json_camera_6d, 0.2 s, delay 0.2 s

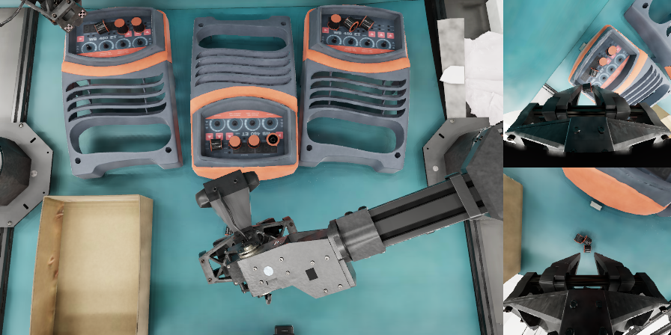R -6 130 598, -8 6 100, 93 -37 9, 31. L -319 -272 605, 9 9 99, 70 70 -13, 20. Camera 675, 1 -20 -98
{"right": {"position": [-0.006, 0.130, 0.598], "rotation": [-0.370, -0.929, 0.027, 0.926, -0.366, 0.094], "gripper": 0.031}, "left": {"position": [-0.319, -0.272, 0.605], "rotation": [0.707, -0.708, 0.004, 0.702, 0.701, -0.127], "gripper": 0.020}}

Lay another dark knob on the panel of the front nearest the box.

{"right": {"position": [-0.007, 0.136, 0.627], "rotation": [-0.370, -0.929, 0.026, 0.926, -0.366, 0.093], "gripper": 0.031}, "left": {"position": [-0.319, -0.270, 0.634], "rotation": [0.714, -0.700, 0.019, 0.695, 0.705, -0.140], "gripper": 0.006}}
